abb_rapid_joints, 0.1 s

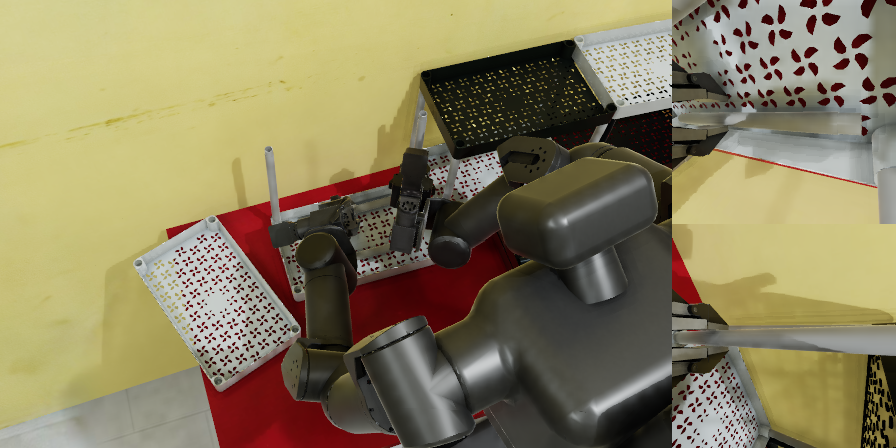R joints -64 -2 133 -60 -112 -55 -86, 531 -126 103, 74 -56 -37, -60 -80 1, 17. L joints -24 9 -30 -66 128 4 46, 527 27 29, 40 -51 -76, 84 -14 53, 26. Camera -200 431 1375, 46 -23 -86, -45 -89 0
T_ROB_R: MoveAbsJ [-63.6,-2.3,132.7,-60.3,-111.9,-54.6,-85.6], vmax, fine, tool0;
T_ROB_R: g_MoveTo 17.1;
T_ROB_L: MoveAbsJ [-24.5,9.5,-29.6,-65.6,128.3,4.5,46.2], vmax, fine, tool0;
T_ROB_L: g_MoveTo 26.5;

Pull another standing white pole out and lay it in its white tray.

T_ROB_R: MoveAbsJ [-66.2,-3.5,133.2,-64.2,-110.7,-55.1,-88.0], vmax, fine, tool0;
T_ROB_R: g_MoveTo 0.0;
T_ROB_L: MoveAbsJ [-24.0,9.7,-29.8,-64.8,127.9,4.0,46.6], vmax, fine, tool0;
T_ROB_L: g_MoveTo 28.0;
